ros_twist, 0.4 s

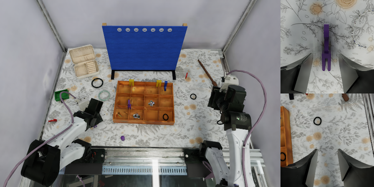R 226 -337 222, 80 -11 -60, -15 -99 -1, 41. L 187 294 26, 45 30 -84, 52 -85 -2, 52. Camera -176 25 981, 50 0 -87, 0 -100 0

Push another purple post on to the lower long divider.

right_twist: {linear: {x: 0.000, y: 0.000, z: 0.000}, angular: {x: 0.00, y: 0.00, z: 0.00}}
right_gripper: {position: 0.040}
left_twist: {linear: {x: -0.003, y: 0.002, z: -0.001}, angular: {x: 0.00, y: 0.01, z: 0.00}}
left_gripper: {position: 0.049}
